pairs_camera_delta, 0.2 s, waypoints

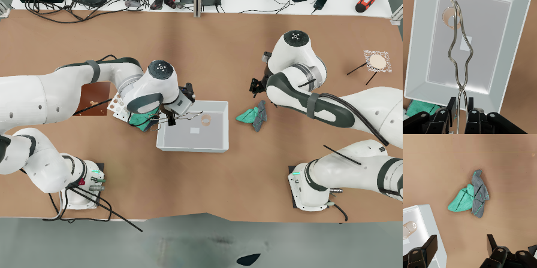R 256 -149 1006, -2 32 95, 96 28 -8, 71. L -125 -67 1017, -2 34 94, 18 93 -33, 17. Camera 1162, 2 -32 -95

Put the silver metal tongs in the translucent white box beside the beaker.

R: position x=+0 y=-1 z=+0 rotation rx=-0.2 ry=-0.1 rz=+0.0 grip=+1 | L: position x=+50 y=+19 z=+26 rotation rx=-0.5 ry=+3.4 rz=+9.0 grip=-17
